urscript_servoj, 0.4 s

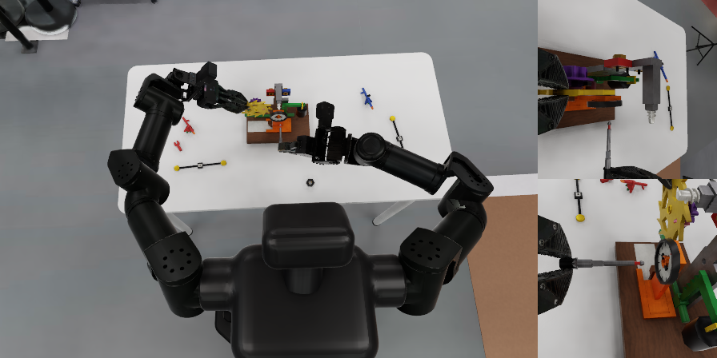R joints -54 -46 72 -110 -135 18 -47, 432 12 124, 28 54 -79, 0 -82 -57, 12. L joints -65 34 -62 -48 29 -2 -76, 577 130 159, 0 -81 -59, -100 0 0, 6. Camera -24 57 1250, 30 0 -95, -2 -100 -1
servoj([-0.9512, -0.7996, 1.2499, -1.9217, -2.3597, 0.3226, -0.8215]) # right
rq_move(223) # right
servoj([-1.1268, 0.5874, -1.0820, -0.8420, 0.5026, -0.0297, -1.3200]) # left
rq_move(239) # left

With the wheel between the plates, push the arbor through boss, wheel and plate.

servoj([-0.9845, -0.7478, 1.2595, -1.8185, -2.3608, 0.3615, -0.7939]) # right
rq_move(255) # right
rq_move(255) # left
